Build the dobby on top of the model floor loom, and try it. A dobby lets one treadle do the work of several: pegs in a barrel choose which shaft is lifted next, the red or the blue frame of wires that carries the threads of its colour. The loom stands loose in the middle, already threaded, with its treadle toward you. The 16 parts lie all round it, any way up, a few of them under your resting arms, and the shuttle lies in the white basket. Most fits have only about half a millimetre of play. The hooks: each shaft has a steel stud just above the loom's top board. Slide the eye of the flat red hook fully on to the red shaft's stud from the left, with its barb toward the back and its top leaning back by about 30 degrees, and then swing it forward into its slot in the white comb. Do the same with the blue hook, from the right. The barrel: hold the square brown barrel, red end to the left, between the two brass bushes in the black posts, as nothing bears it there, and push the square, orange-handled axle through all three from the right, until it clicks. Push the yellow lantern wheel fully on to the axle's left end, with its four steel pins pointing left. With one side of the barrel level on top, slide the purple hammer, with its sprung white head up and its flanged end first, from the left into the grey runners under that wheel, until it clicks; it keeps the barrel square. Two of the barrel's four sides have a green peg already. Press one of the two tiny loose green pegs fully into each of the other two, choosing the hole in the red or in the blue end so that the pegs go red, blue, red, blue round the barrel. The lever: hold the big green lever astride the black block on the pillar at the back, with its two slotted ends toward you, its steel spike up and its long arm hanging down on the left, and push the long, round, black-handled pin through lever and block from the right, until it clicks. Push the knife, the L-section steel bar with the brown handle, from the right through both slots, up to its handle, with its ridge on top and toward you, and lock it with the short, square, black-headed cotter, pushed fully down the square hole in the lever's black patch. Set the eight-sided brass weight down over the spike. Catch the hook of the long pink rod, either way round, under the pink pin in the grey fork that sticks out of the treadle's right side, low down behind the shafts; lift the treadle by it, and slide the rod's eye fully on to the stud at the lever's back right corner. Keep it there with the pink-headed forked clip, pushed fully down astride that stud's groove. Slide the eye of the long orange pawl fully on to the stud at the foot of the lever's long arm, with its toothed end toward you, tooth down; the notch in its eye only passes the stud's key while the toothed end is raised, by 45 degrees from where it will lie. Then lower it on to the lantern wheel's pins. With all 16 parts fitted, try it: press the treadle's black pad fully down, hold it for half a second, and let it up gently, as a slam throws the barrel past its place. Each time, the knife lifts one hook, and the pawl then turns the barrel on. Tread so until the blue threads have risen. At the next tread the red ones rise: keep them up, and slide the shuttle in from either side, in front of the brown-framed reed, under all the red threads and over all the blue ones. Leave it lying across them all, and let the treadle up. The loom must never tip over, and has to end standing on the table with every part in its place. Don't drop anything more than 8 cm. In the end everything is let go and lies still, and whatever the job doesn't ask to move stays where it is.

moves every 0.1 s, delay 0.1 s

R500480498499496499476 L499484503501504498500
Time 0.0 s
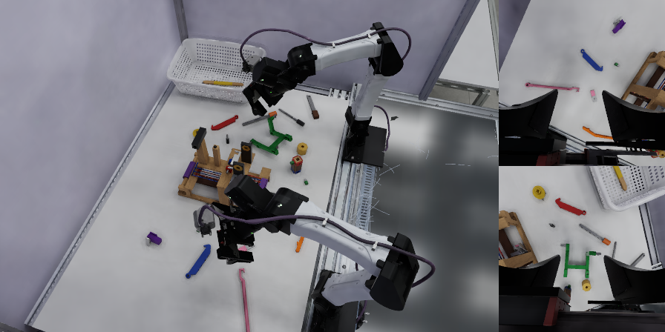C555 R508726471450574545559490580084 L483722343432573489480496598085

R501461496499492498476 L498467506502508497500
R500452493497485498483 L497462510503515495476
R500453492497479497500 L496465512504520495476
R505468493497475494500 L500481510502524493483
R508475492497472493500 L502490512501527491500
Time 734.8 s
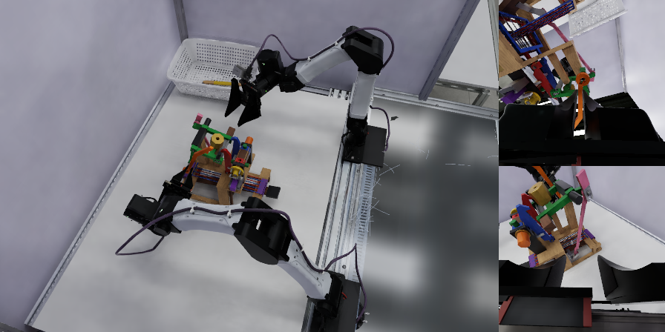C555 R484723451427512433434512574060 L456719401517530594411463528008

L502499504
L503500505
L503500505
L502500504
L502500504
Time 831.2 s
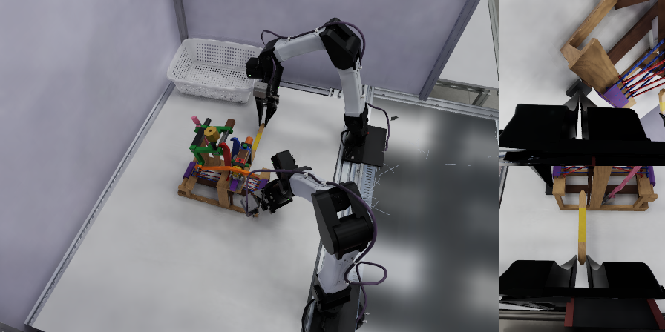C555 R509747465475551418404499529015 L516765401458589518455462581000

R498499490 L502502498
R497498490 L502502498
R498499490 L501502498
R498498490 L501502498
R498499490 L501503497
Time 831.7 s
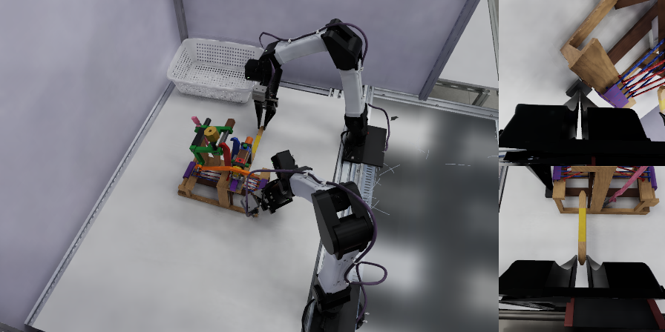C555 R508747461475551418404499528015 L516765401458589518455462581000

R498499491498502500490 L502502498
R497499490 L502502498
R497498490 L502502498
R496498491 L501502498
R497498491 L501503497
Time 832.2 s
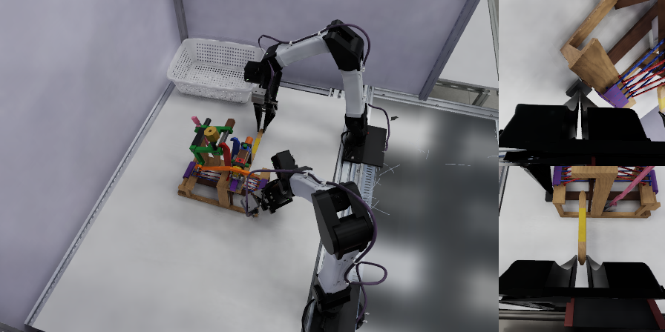C555 R508747458475551418404500529015 L516765401458589518455462581000

R497499492 L501503497
R498499492 L502502498
R497499492 L502502498
R498498494 L502502498
R499498496 L502502498
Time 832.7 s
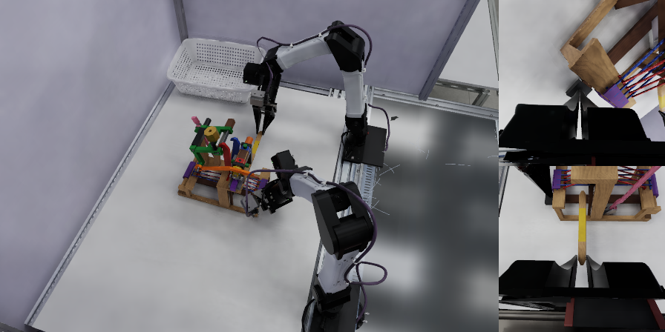C555 R507747456475551418404500529015 L516765401458589518455462581000

R500498498 L501502498
R500499498 L501503497
L501502497
L502502498
L502502498
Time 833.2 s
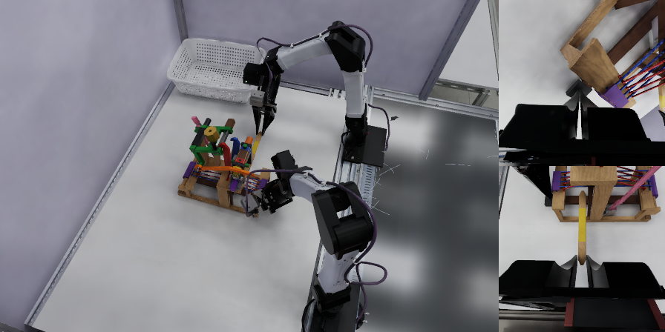C555 R507747455474550417405500530015 L516765401458589518455462581000

L502503498
L502503497
L501502498
L501502498
L501502497
R499500498 L502502498
R499500496 L502502498
R498500495 L502502498
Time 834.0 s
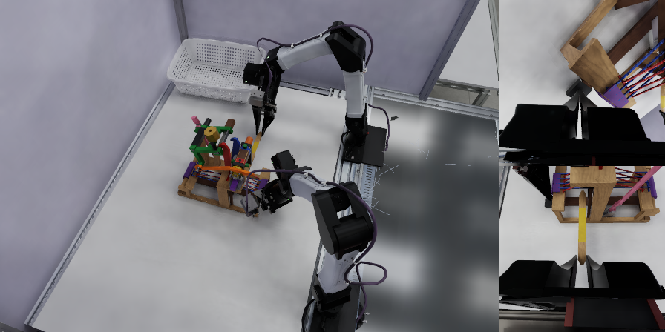C555 R507747454474550417405500530015 L516765401458589518455462581000

R498500494 L501502498
R497500495 L501503497
R497500495 L501503497
R496499495 L502502498
R496499495 L502502498
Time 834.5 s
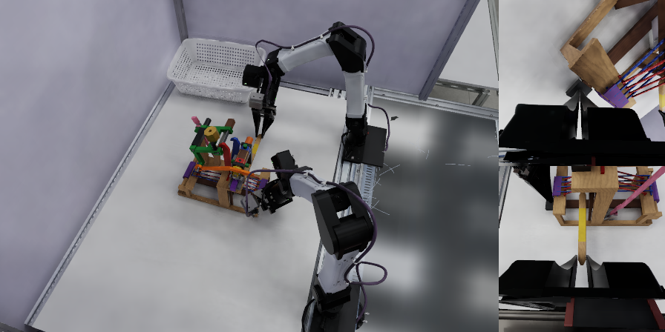C555 R506747452475550417405501530015 L516765401458589518455462581000

R496500495 L502502498
R496500495500500501490 L501502498
R496500495 L501502497
R496500495 L501502498
R496500494 L502503498
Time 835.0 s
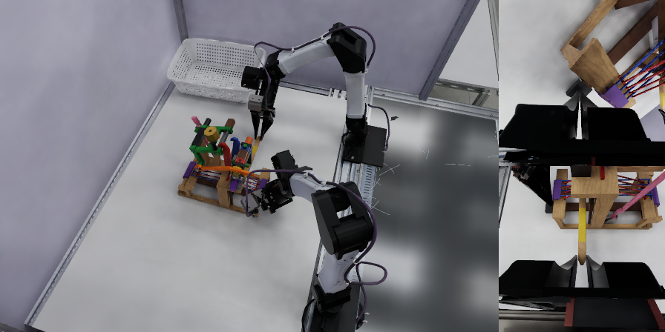C555 R505747449475549417404501529015 L516765401458589518455462581000

R495500493 L502502498
R495499495 L502502498
R495499495 L501502497
R495499495 L501502497
R496499496 L502503498
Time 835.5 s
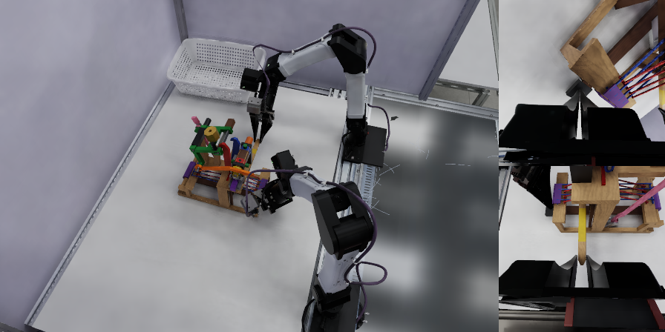C555 R505747447475549417404501529015 L516765401458589518455462581000

R495500495 L502502498
R495499494 L502503498
R495499496 L501502497
R495499495 L501502498
R494499495 L502502498
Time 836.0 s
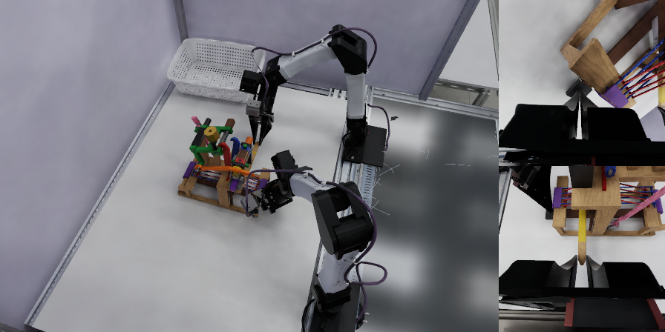C555 R504747444475549416404502529015 L516765401458589518455462581000

R495499496 L502503498
R494499495 L502502498
R494498495 L501502498
R494498496 L501502497
R494498496 L501503497
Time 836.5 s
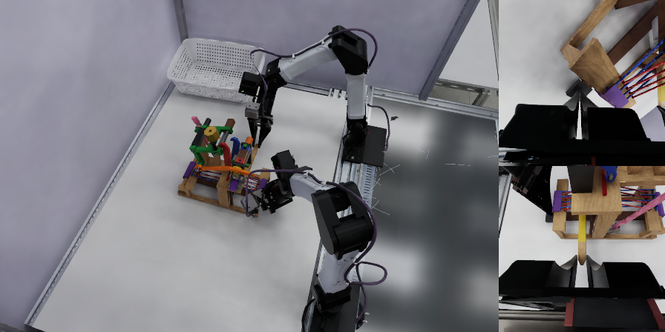C555 R503747441475549416404502529015 L516765401458589518455462581000

R493499495 L502502498
R494499496 L502503498
R493498495 L502502498
R493498496 L501502497
R493498497501501502490 L501502498
